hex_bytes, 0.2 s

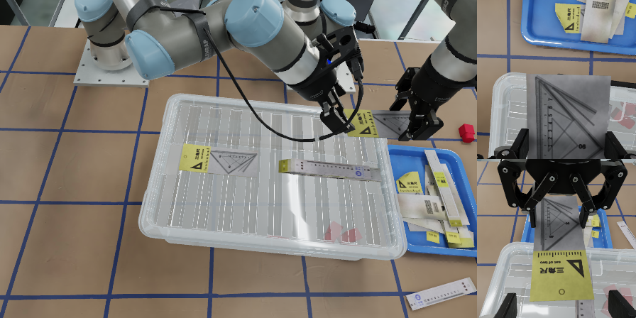R 251 490 395, 71 70 2, 3 0 -100, 87. L 382 525 397, 1 100 4, 2 4 -100, 73. Camera 830, 5 87 49, 100 -6 0

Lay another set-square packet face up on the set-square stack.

7F580480980080080000A8048027FF8008008004B4
